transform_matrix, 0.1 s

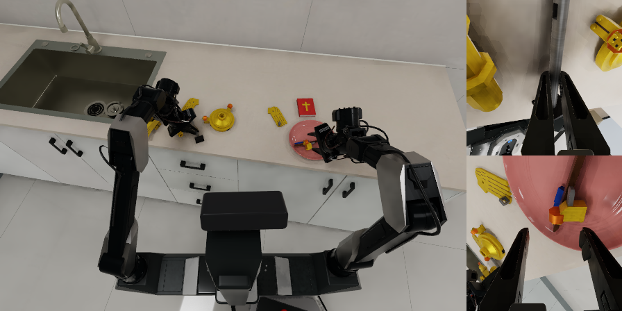R 354 -267 64, 58 27 -77, -70 -32 -64, 44. L 445 140 19, 10 -51 -86, 35 -79 51, 10. Camera -115 -7 798, 50 1 -87, -2 -100 -2
right matrix: 0.417 -0.701 0.578 0.354 -0.909 -0.318 0.270 -0.267 -0.005 -0.638 -0.770 0.064; gripper: 0.044
left matrix: 0.933 0.347 0.101 0.445 0.348 -0.788 -0.507 0.140 -0.096 0.508 -0.856 0.019; gripper: 0.010

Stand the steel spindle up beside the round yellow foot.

right matrix: 0.417 -0.700 0.579 0.354 -0.909 -0.319 0.269 -0.267 -0.004 -0.638 -0.770 0.064; gripper: 0.043
left matrix: 0.933 0.347 0.100 0.444 0.348 -0.788 -0.508 0.140 -0.098 0.509 -0.855 0.020; gripper: 0.000
